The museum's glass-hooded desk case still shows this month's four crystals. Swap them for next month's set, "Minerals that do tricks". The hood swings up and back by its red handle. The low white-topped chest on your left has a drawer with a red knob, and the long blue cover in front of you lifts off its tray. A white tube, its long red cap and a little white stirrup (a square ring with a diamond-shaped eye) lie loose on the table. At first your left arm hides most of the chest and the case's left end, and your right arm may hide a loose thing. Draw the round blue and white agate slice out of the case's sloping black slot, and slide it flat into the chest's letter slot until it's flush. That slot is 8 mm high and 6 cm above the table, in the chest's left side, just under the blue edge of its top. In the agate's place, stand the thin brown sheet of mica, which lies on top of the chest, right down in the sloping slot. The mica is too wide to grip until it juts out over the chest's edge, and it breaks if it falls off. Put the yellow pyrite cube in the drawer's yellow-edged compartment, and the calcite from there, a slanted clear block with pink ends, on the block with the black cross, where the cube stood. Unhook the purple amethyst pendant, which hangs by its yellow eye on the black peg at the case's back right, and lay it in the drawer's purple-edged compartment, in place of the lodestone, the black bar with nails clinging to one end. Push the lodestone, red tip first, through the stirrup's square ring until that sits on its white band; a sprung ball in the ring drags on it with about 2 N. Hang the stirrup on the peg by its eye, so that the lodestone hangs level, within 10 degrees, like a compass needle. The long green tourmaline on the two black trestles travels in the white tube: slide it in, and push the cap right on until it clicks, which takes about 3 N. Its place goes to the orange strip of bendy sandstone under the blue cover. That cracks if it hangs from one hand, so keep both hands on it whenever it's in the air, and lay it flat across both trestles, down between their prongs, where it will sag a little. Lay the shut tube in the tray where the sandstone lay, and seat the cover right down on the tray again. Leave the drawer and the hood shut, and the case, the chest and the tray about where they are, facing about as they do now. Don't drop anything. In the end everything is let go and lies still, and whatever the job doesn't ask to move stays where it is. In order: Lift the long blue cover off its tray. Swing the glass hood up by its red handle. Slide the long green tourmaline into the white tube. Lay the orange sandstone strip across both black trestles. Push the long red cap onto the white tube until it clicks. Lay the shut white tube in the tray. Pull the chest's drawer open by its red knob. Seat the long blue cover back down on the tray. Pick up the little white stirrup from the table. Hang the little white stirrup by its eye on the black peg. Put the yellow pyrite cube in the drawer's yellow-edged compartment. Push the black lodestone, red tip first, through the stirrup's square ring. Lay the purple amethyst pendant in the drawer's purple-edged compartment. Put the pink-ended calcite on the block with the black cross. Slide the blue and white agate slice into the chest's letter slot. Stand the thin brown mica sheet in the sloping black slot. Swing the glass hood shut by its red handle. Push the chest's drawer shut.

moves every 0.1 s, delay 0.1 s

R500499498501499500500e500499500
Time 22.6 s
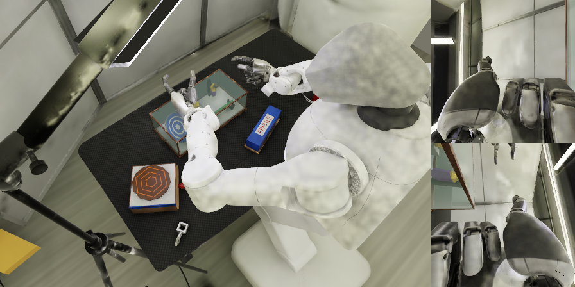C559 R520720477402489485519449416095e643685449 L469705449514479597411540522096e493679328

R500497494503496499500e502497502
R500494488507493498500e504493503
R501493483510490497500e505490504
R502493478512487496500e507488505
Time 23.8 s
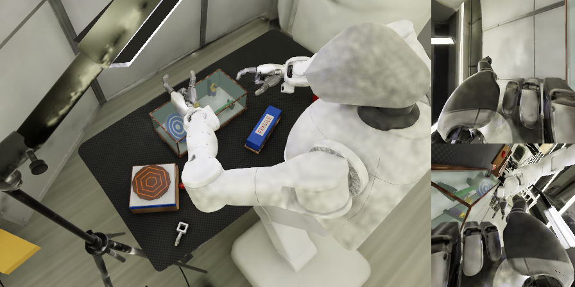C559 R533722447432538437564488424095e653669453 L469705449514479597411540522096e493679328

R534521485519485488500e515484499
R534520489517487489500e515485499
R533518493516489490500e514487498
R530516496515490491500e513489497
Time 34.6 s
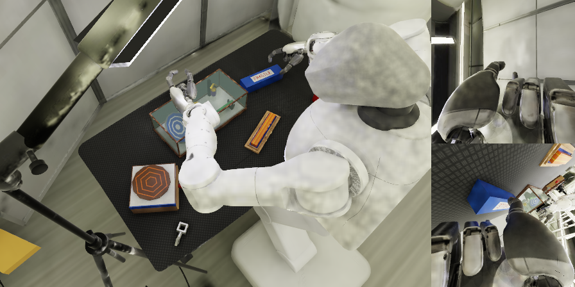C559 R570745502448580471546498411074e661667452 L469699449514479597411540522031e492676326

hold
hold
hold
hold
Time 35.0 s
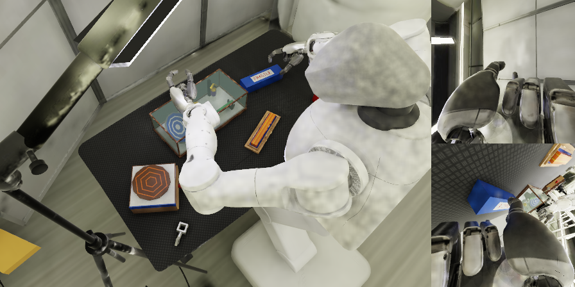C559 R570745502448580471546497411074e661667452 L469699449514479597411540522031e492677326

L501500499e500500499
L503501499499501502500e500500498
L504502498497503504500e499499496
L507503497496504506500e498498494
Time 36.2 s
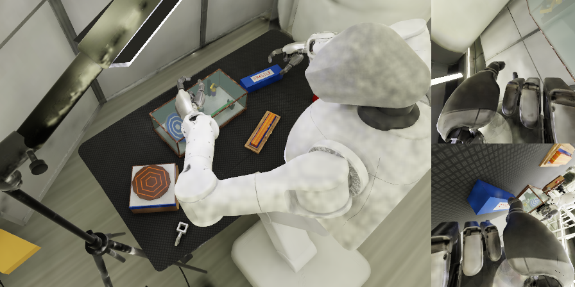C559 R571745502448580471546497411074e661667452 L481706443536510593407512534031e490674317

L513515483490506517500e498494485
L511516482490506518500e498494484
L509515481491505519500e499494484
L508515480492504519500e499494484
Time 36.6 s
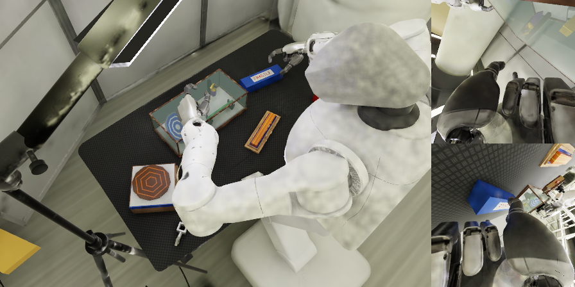C559 R571745502448580471546497411074e661667452 L486713435538533586410493543031e489672310

L506514480492504519500e500493484
L504513479492504519500e500493484
L503511479493504518500e501493484
L502510480494503518500e501493485
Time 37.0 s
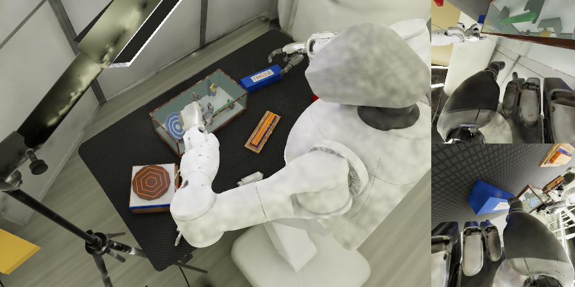C559 R571745502448580471546497411074e661667452 L489720425530555578419471551031e489669303

L501508481495502517500e501494486
L500505483496502516500e501494487
L500504484497502516500e502494488
L500503485498502515500e502494489
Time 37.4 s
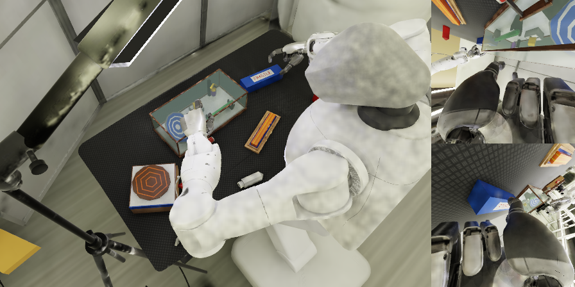C559 R571745502448580471546497411074e661667452 L489722419518565574429457556031e490666298

L500502487498502512500e502495490
L500500489498502511500e502496491
L500499491499501509500e502496492
L500499493500501507500e501497494
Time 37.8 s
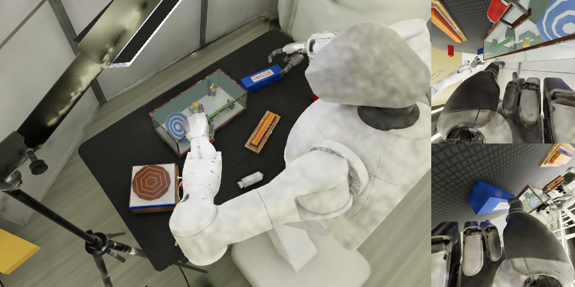C559 R571745502448580471546497411074e661667452 L489723414508570571440446559031e491664294

L500500495500501505500e501498496
L500500497500500503500e500498498
Le500499499
hold
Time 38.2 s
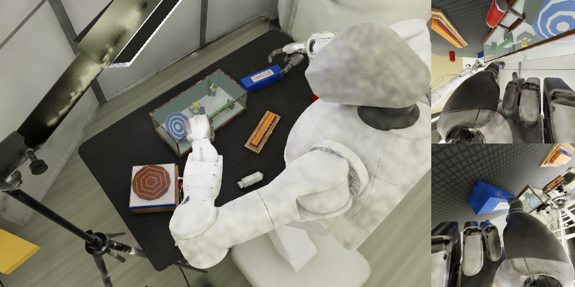C559 R571745502448580471546497411074e661667452 L489723412504570571444442559031e491663292

hold
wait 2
L501506496498500502500e501500499
L502523486495500505500e502502497
L504539475493501509500e503504495
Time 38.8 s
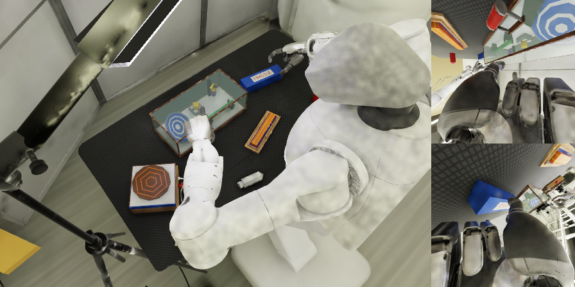C559 R571745502448580471546497411074e661667452 L489725410502572570446442561031e491664292

L507543469492502510500e503505494
L508538470493502509500e503504494
L506524479496501506500e502503496
L502509492e501501498
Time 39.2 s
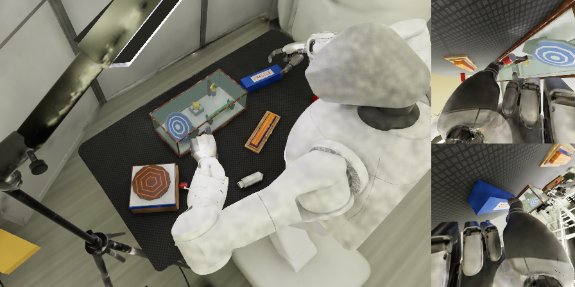C559 R571745502448580471546497411074e661667452 L492741398493578562455442568031e492665290

hold
hold
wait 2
L500505504
L500509508
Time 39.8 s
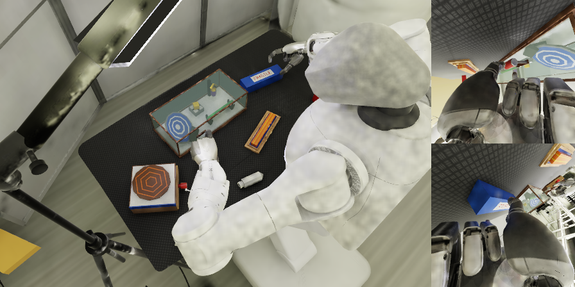C559 R571745502448580471546497411074e661667452 L492743397492578562456442568031e492666290

L500510509
L500511509
L500506505
L498501505
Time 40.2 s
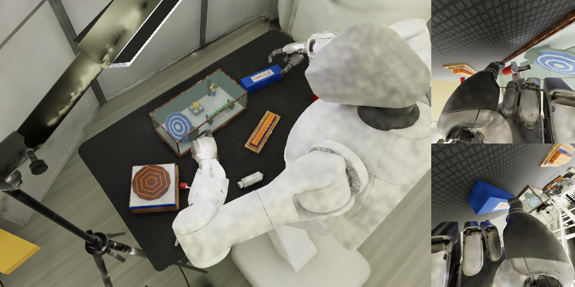C559 R571745502448580471546497411074e661667452 L492747401493578562456442569031e492669294

L495499507
L493477510498499499500
L491456511496497498500
L485446516498496498500
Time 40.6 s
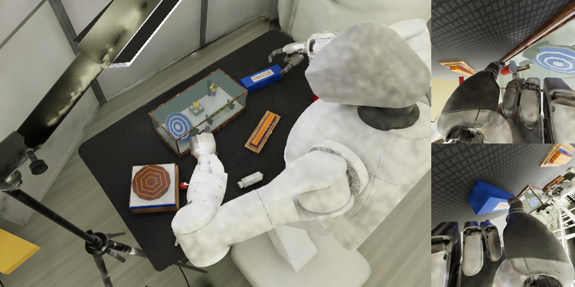C559 R571745502448580471546497411074e661667452 L489739404493581558454446570031e491666293

L483450518498497498500
L480453522497497498500
L478455525497497497500
L475458528497497498500
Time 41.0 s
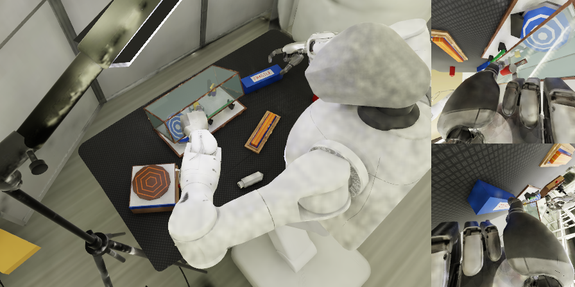C559 R571745502448580471546497411074e661667452 L483722411494584554449451571031e490660292

L474462530497497498500
L481474522e496502515
L490487513500499499500e498504509
L492495509
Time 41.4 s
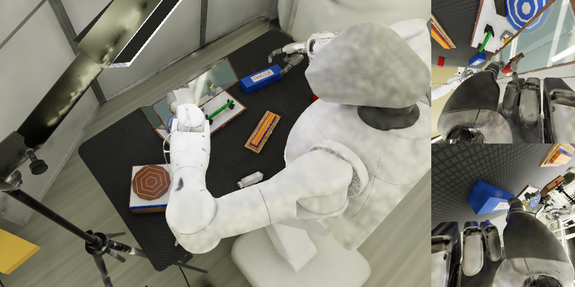C559 R571745502448580471546497411074e661667452 L473709422495586550445456571031e488659299

L491492510499499499500
L492492510
L492491510
L492491510499499499500
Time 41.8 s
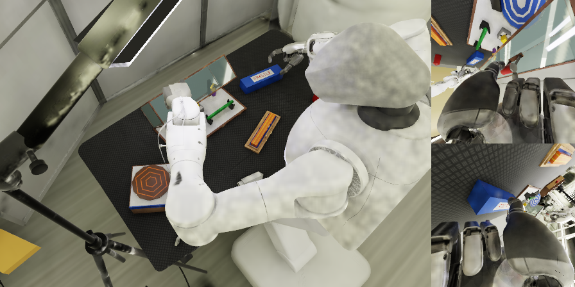C559 R571745502448580471546497411074e661667452 L470706426495587549444457571031e487659303

L493493508
L493494508
L492495510500499500500
L491494511499499499500
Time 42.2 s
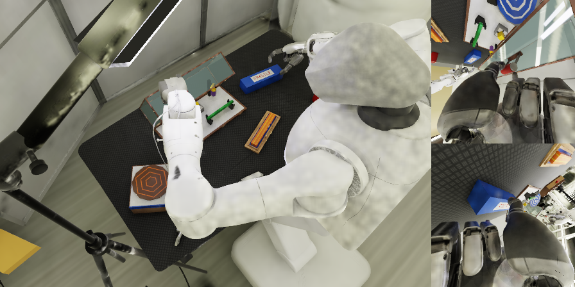C559 R571745502448580471546497411074e661667452 L467704429495588548443458571031e487659307

L491494510
L491494510499499499500
L491495510
L492494511
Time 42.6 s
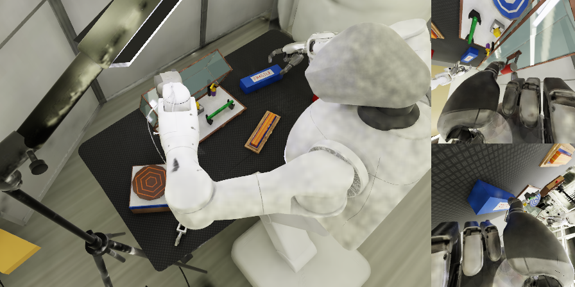C559 R571745502448580471546497411074e661667452 L463702433496589546442460571031e486659311

L493495509500499500500
L493497509499499499500
L492498510
L492497511499499499500
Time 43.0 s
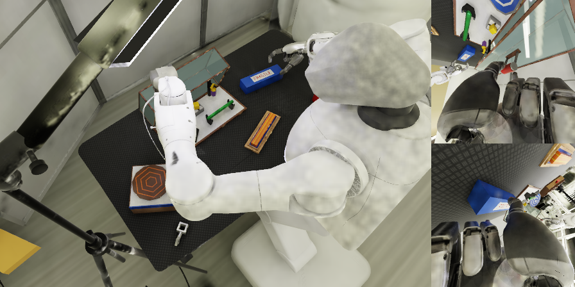C559 R571745502448580471546497411074e661667452 L459701438496589545440462571031e486659317

L491497511
L491497511
L492498510499499499500
L492498510
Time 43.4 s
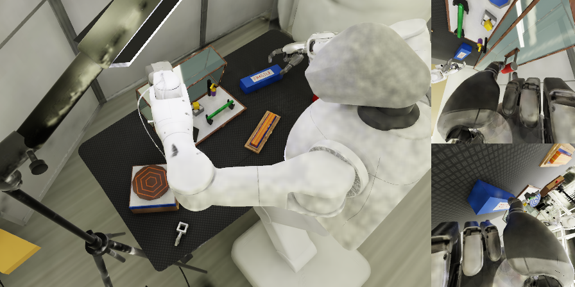C559 R571745502448580471546497411074e661667452 L455700442497590544439464570031e487659322

L493498509
L494498508499499499500
L494499508
L495500508
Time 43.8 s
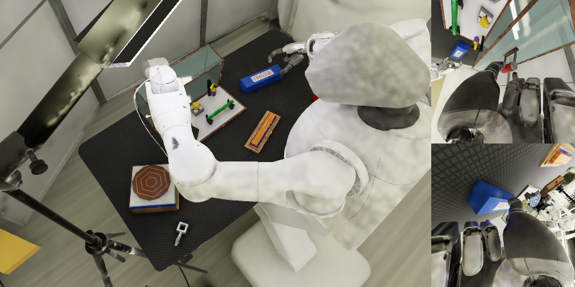C559 R571745502448580471546497411074e661667452 L453700445497590543438465570031e487659327

L495500507
L495500506
L496500505499500500500
L497500505
